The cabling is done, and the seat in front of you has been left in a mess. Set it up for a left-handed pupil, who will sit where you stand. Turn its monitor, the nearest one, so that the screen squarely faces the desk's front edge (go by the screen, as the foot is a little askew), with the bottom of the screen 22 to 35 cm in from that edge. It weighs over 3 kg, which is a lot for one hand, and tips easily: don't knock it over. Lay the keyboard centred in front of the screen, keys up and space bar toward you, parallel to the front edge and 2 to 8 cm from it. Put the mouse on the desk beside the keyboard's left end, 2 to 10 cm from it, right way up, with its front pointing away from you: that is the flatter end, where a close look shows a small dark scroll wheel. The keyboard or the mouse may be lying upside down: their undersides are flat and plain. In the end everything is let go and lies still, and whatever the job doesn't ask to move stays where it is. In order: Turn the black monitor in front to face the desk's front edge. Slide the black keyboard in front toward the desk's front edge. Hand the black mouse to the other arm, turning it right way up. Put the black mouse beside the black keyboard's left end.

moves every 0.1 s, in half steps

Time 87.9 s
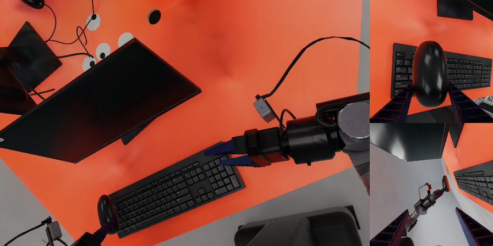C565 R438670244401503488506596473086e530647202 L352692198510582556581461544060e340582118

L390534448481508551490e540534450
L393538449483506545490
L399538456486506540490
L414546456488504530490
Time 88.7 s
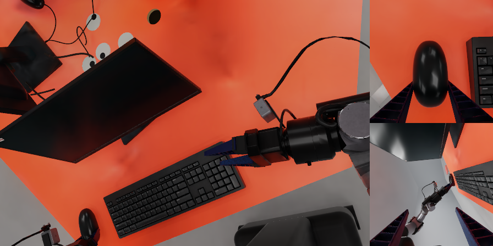C565 R438670244401503488506596474086e530647201 L322711183480588544591500541060e346596113

L495532496
L500520500
L500512500
L500506500
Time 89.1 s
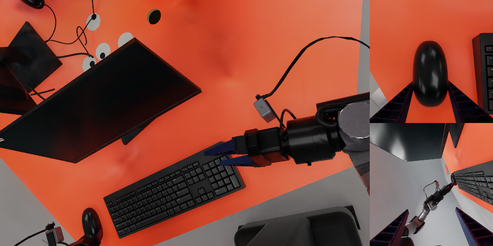C565 R438670244401503488506596474086e530647201 L321714183480588544591500541060e346599113

hold
hold
hold
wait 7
L500500500500500500514
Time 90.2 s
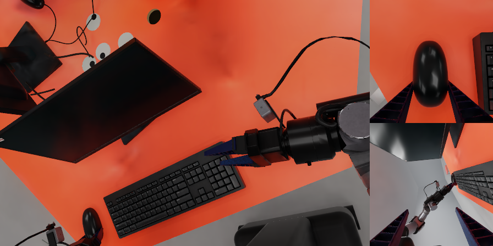C565 R438670244401503488506596474086e530647201 L321715183480588544591500541061e346600113

L500500500500500500507
L501496498500500500519
L502490496500500500513
L504466491500500500513
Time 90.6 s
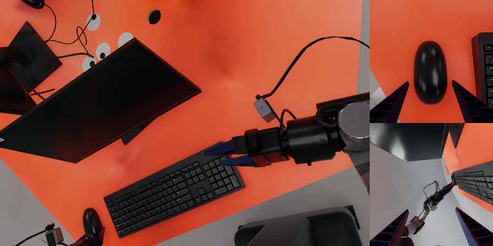C565 R438670244401503488506596474086e530647201 L322713183480588544591500541081e347597113

L506444485500500500506
L510430480
L511424479
L509440484
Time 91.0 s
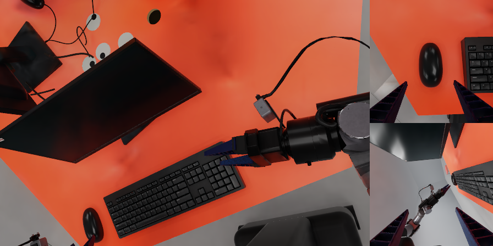C565 R438670244401503488506596474086e530647201 L323699179480587544591500541085e348584110

L507460488
L505480493
L503494497
hold
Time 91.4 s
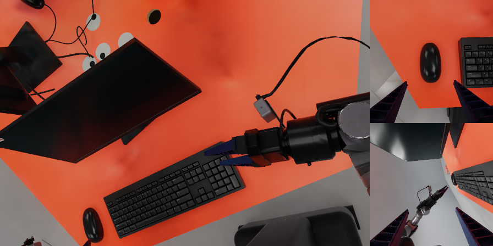C565 R438670244401503488506596474086e530647201 L324695178480588544591500541085e349580109

hold
hold
hold
hold
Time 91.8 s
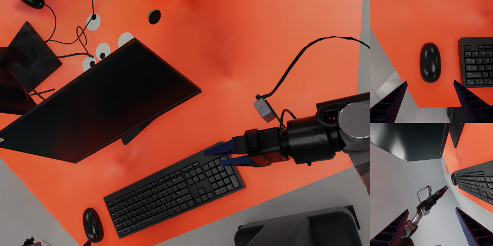C565 R438670244401503488506596474086e530647201 L324695178480588544591500541085e349580109

hold
hold
hold
hold
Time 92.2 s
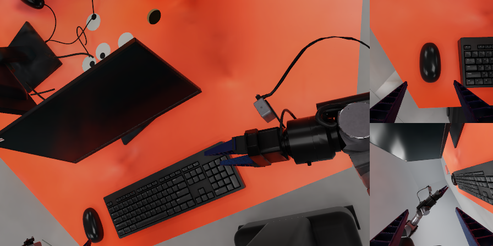C565 R438670244401503488506596474086e530647201 L324695178480588544591500541085e349579109

hold
hold
hold
hold
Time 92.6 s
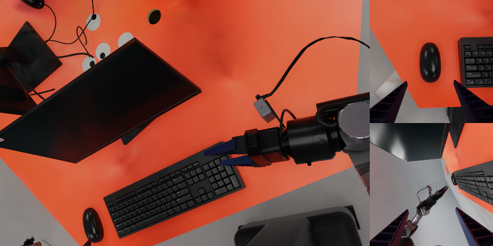C565 R438670244401503488506596474086e530647201 L324695178480588544591500541085e349579109

done
